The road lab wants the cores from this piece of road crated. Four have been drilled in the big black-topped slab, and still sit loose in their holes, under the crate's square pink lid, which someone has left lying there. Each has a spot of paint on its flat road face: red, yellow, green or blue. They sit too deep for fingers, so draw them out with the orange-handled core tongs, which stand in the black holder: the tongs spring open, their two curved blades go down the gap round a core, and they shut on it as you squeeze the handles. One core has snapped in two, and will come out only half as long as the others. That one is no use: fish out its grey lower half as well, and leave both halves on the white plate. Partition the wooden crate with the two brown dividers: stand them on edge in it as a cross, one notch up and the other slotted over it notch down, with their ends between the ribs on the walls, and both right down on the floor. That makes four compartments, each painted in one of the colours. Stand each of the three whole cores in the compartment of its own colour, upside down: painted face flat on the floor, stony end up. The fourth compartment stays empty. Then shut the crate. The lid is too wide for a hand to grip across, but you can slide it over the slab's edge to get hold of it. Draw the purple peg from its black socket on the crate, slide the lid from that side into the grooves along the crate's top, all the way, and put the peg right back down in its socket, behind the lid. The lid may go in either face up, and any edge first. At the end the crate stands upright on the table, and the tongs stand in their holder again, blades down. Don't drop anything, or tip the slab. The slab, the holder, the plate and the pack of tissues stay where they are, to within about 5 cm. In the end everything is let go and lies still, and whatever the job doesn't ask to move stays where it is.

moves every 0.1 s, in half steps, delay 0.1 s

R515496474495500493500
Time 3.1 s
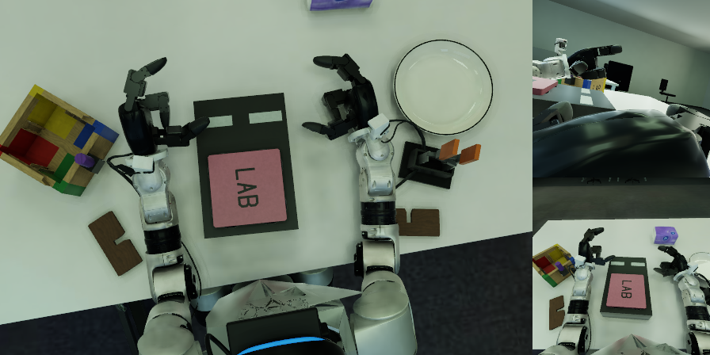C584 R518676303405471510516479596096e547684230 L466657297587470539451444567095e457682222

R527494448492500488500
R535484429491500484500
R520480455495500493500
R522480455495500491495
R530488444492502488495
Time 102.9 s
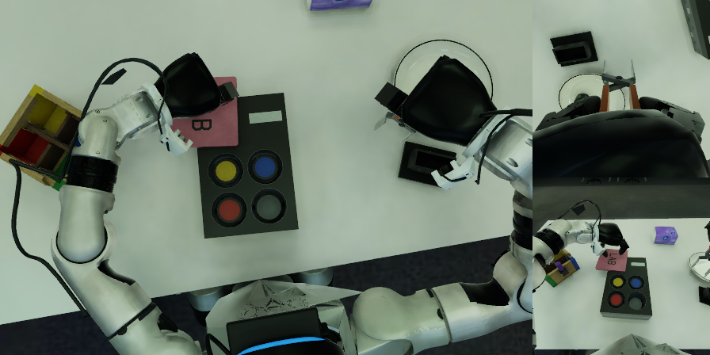C584 R547639283503599515407498536039e578631229 L471670295501600499595500531045e441635242

R448494471500472502500
R447496468498472502500
R441498465498468502500
R452498471498474502500
R450500471498474502500
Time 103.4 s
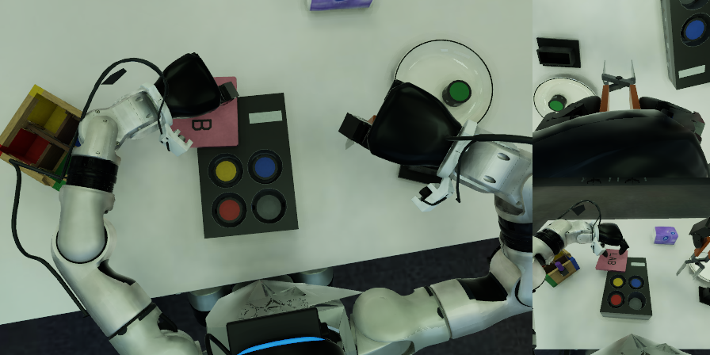C584 R534637276499599516401498512039e577631231 L471670295501600499595500531045e441635242

R443500466498470502500
R452502471496474501500
R452504471496474499500
R445506468496470499500
R452506471496474501500
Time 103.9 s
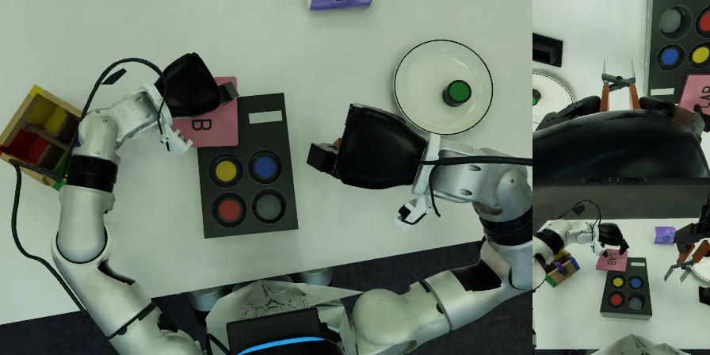C584 R522636269496599517401498489039e574633237 L471670295501600499595500531045e441635242

R452508471494474501500
R445508468494470499500
R452508473496474499500
R454512474494476499500
R450512473496474499500
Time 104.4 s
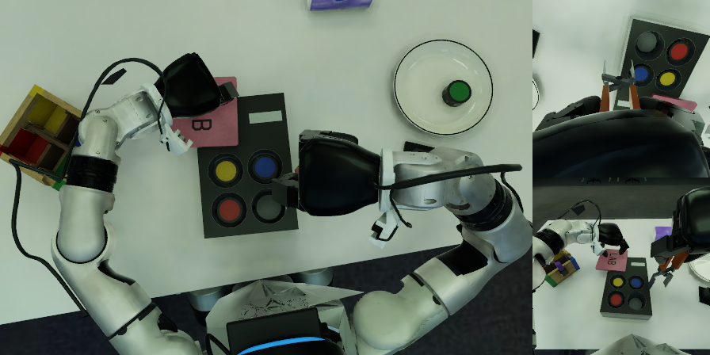C584 R511637262493599515405498468039e569634244 L471670295501600499595500531045e441635242

R452510475496476499500e465514539
R461514481498482500500e470516531
R468516486498486500500
R471514489498488500500
R477514492498490500500
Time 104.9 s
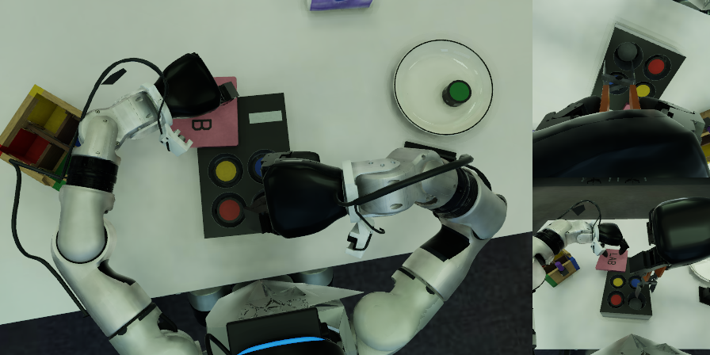C584 R502639256490599512412497452039e564636250 L471670295501600499595500531045e441635242

R482516497498494500500
R488518500498496500500
R490518500
R492518501498498500500
R492518501
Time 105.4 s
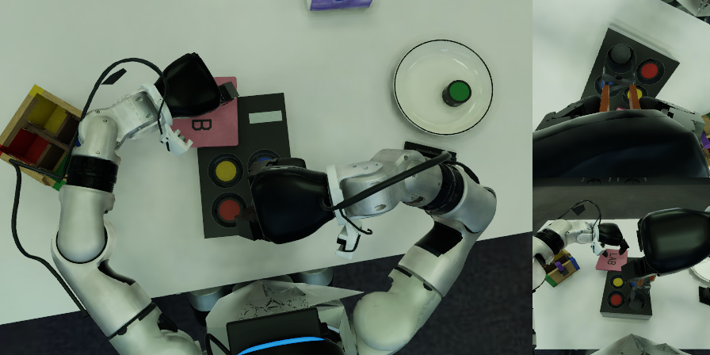C584 R500642254490599512414497448039e562638252 L471670295501600499595500531045e441635242

R492520501498496500500
R494514501
R496508501
R495504503
R495504503
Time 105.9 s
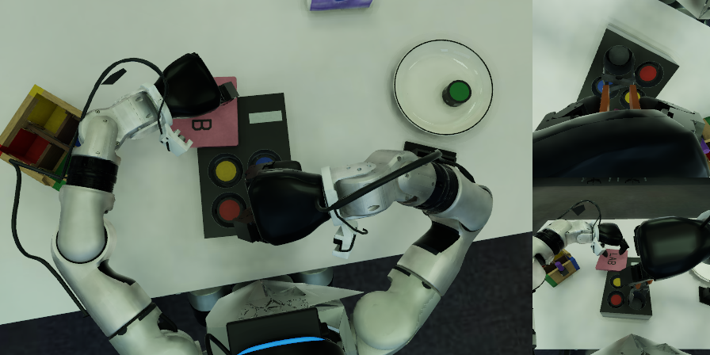C584 R499644254490599511415498447039e562639252 L471670295501600499595500531045e441635242

R497504504
R497502504
R497502504
hold
hold
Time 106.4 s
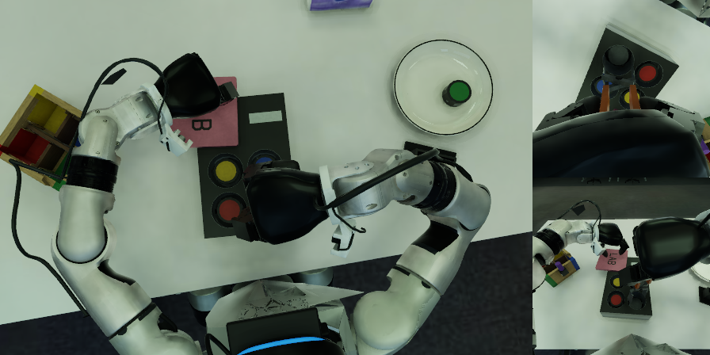C584 R499645254490599511415497447039e561640253 L471670295501600499595500531045e441635242

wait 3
R502504498498502500500
R502508498498504498500
R502506498
hold
R500514500
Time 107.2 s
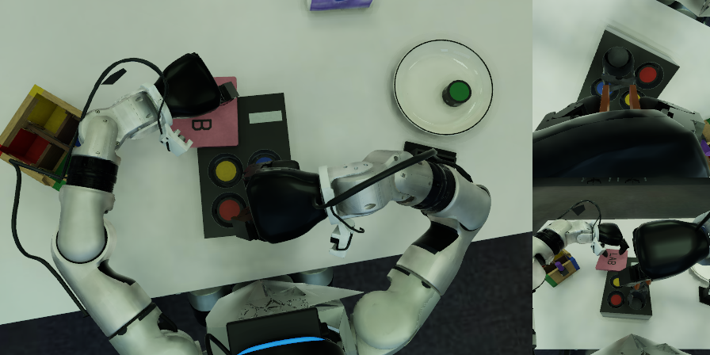C584 R499645254491599510415497448039e562641252 L471670295501600499595500531045e441635242

R500526500
R500532500
R500532500
R500532498
R500532498
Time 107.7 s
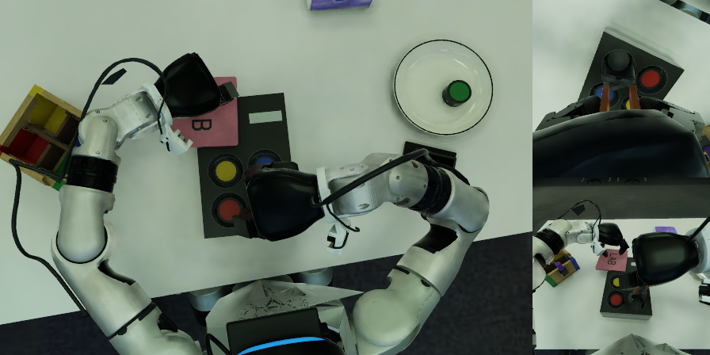C584 R499651255491599509414497449039e563644251 L471670295501600499595500531045e441635242

R500532498
R500532498
R499532496
R499532496
R499520496
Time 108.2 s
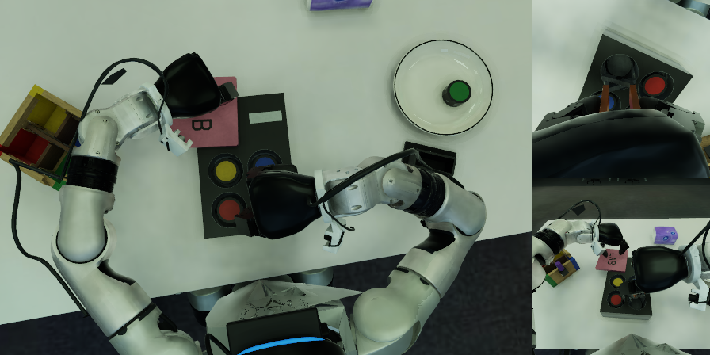C584 R499660255491599509414497450039e564648250 L471670295501600499595500531045e441635242

R501508496
R501502496
R501502496
R501502496500498498460
R501502496500498498460
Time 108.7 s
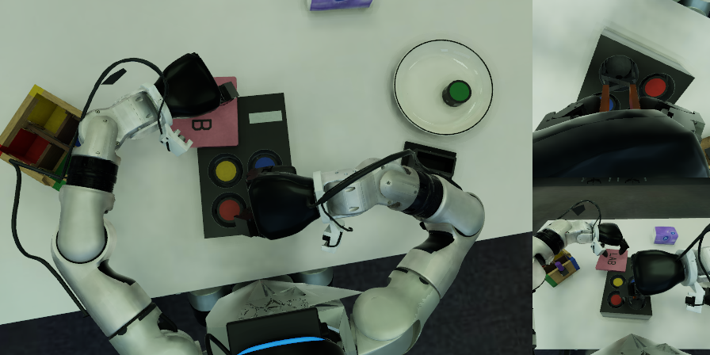C584 R499660255490599509414497449035e564649250 L471670295501600499595500531045e441635242

R501500496500498500469
R501500496500498500469
R500500498500498500469
hold
hold
R500480500
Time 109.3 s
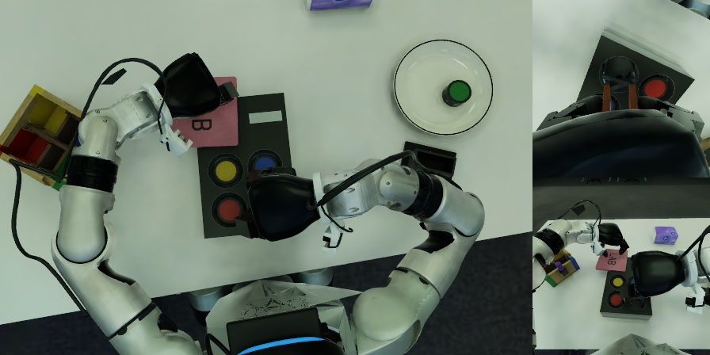C584 R499660255491599510414497449035e564648250 L471670295501600499595500531045e441635242

R500462498
R500446498
R502442502
R499440504
R499440504
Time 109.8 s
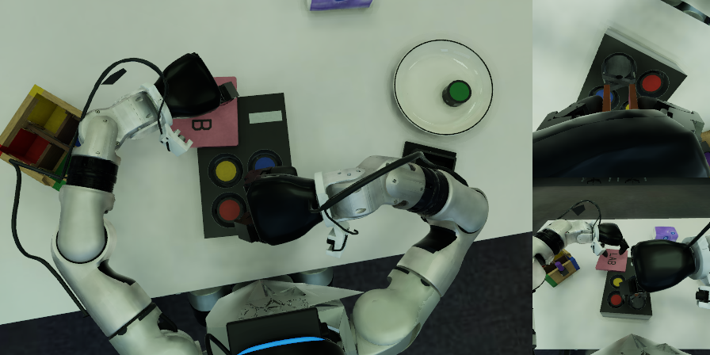C584 R499651254492599511415499447035e562643252 L471670295501600499595500531045e441635242

R500436502
R500434502
R500454502
R499478504495504503490
R499492504
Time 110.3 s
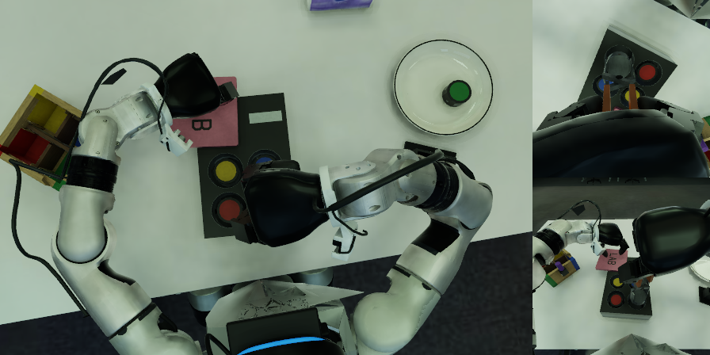C584 R499641254492599511415499447035e560637253 L471670295501600499595500531045e441635242

R499492504
R499492504
R499492504
R499494504
R500496502
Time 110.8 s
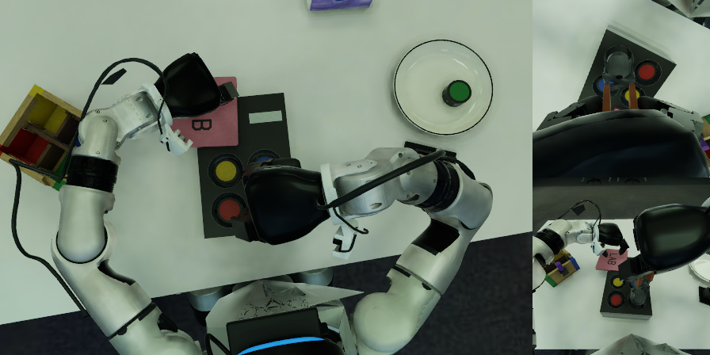C584 R499640254491599510415498448035e561636253 L471670295501600499595500531045e441635242

hold
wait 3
R521490518500512500490
R545480534500526500490
R548480537500528500490
R550480537500528500490
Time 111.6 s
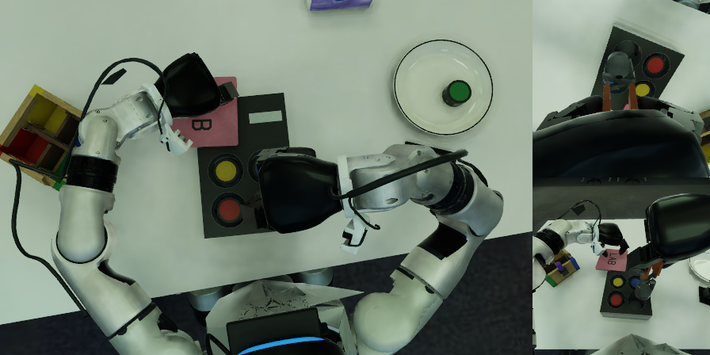C584 R503638258492599511410497457035e564635250 L471670295501600499595500531045e441635242

R554480540500530500490
R550484537500528500490
R550486537500528500490
R556488542500530498490
R550490539498528498490
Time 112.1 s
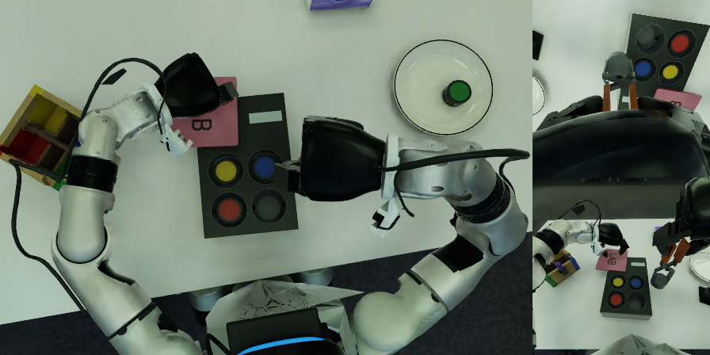C584 R516633268495599513402497482035e569633245 L471670295501600499595500531045e441635242

R550494539498528500490
R557496544500532500490
R552498540500530498490
R552502541501530496490
R557504546501534496490
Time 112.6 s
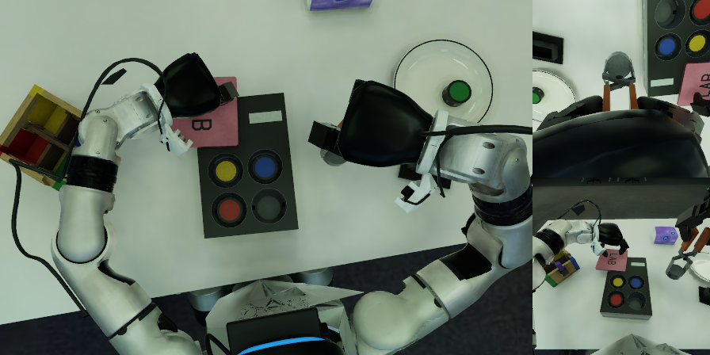C584 R527632276497599513400496504035e572633241 L471670295501600499595500531045e441635242

R552506541501530496490
R554508542501532496490
R559510545501534496490
R554510540502530498490
R554512542502530498490
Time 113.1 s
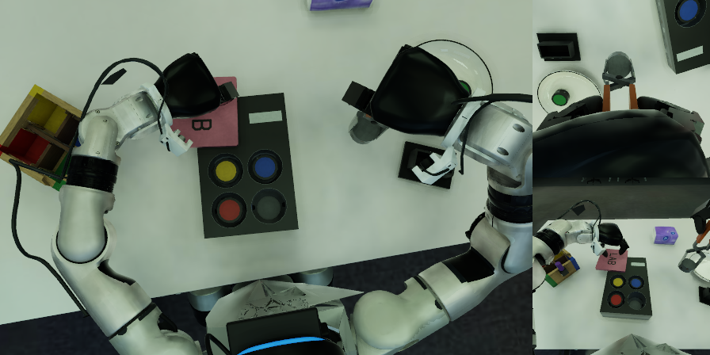C584 R539633286501599513404497528035e573633240 L471670295501600499595500531045e441635242

R559516545501534496490
R552514540501530496490
R552522540501530496490
R555526544501532496490
R550526539499528496490
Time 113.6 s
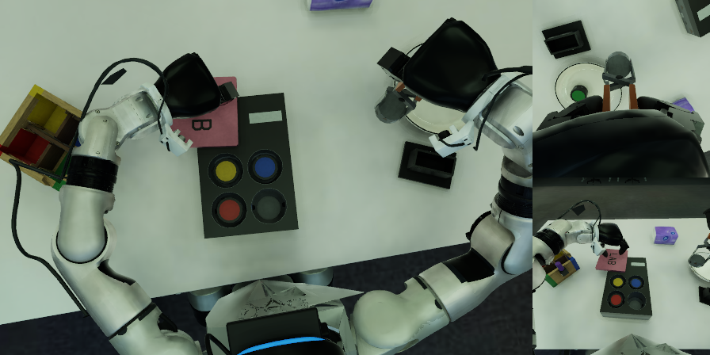C584 R550636295504599513414497550035e573633240 L471670295501600499595500531045e441635242

R552526541499530496490
R556530542501532496490
R552526540501530496490
R552530540501530496490
R554536542499532496490
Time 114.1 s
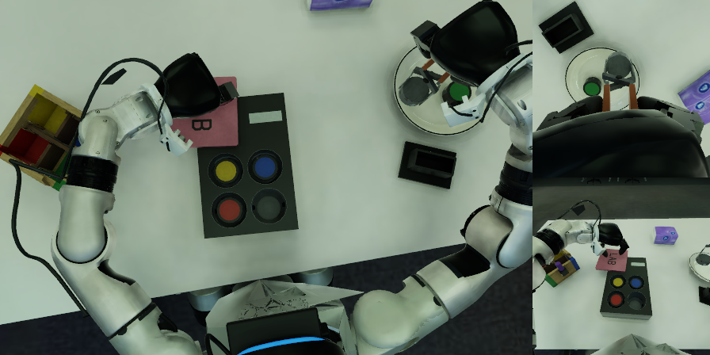C584 R561642304507599511427497569035e571635242 L471670295501600499595500531045e441635242

R550534539501528496490
R545534532501524496490
R538536527501520496490
R530534524499518496490
R518522513499510494490
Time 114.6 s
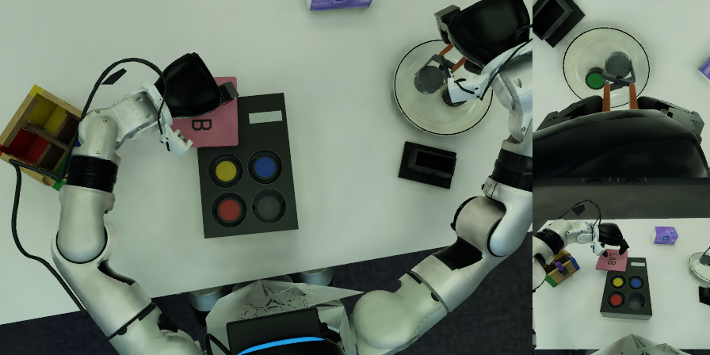C584 R570649311508599510441497580035e570636245 L471670295501600499595500531045e441635242

R511520508499506494490
R507518505
R505520505501502496490
R501518506
R499512504
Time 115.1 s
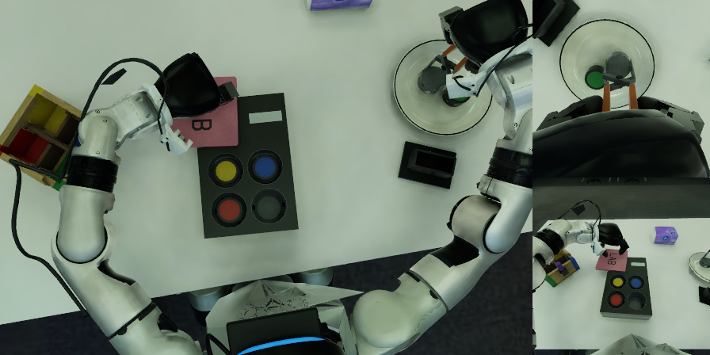C584 R573655312509599508446498584035e569638246 L471670295501600499595500531045e441635242

R497510504
R500514500
R498516500
R496512501
R496502501
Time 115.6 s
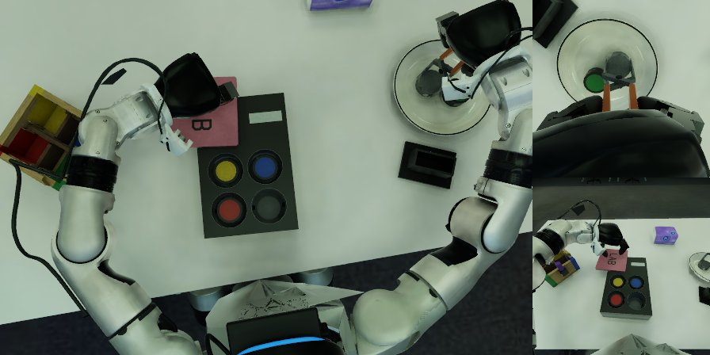C584 R573658313509599508446498584035e569639245 L471670295501600499595500531045e441635242

R496502501
R494500499
R496502499
R494500499
R496500499
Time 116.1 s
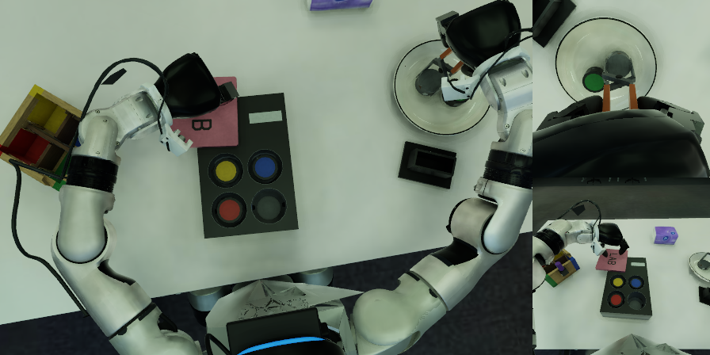C584 R573658313510599509446498584035e570639245 L471670295501600499595500531045e441635242

R496502499
hold
hold
hold
hold
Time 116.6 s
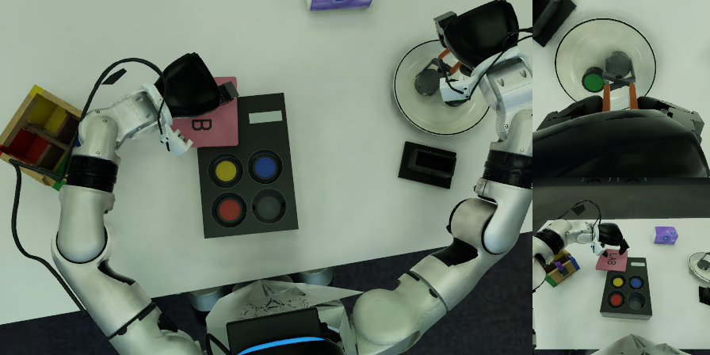C584 R573658313510599509445498583035e570639245 L471670295501600499595500531045e441635242

hold
R500500500500502498514
R500500500500502498511
R502500500500502500508
R502498500500502500505
hold
R500496502
